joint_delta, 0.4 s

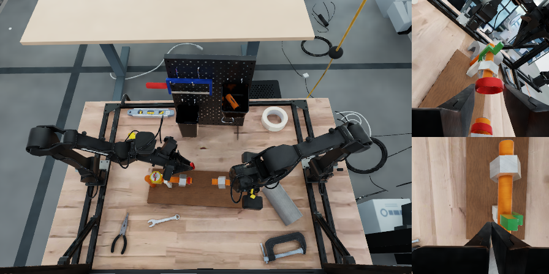R joints 17 90 81 -67 5 20, -85 -143 183, 2 25 -97, 100 -6 1, 0. L joints 7 82 29 36 16 -38, -5 53 168, -18 -94 -29, -76 -6 65, 28. Camera -314 -31 1029, 45 2 -89, 0 -100 -3

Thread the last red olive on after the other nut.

L437497611332407634488
